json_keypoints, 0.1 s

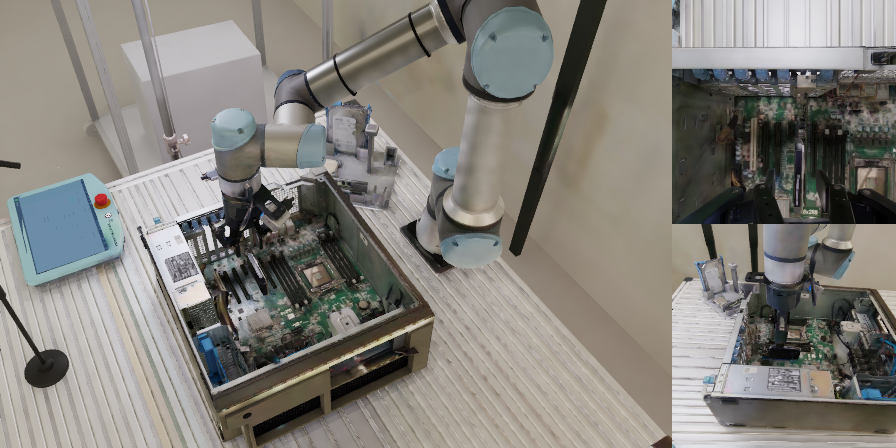R 450 -99 140, 2 0 -100, -100 5 -2, 44. Camera 739 745 1147, -35 -59 -73, -86 51 0
{"arm": {"points": [447.0, -99.9, 259.9, 481.7, -101.0, 140.6, 417.5, -97.9, 139.2]}}

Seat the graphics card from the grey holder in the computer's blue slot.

{"arm": {"points": [441.9, -96.8, 334.8, 476.9, -98.2, 215.7, 412.7, -95.1, 214.1]}}
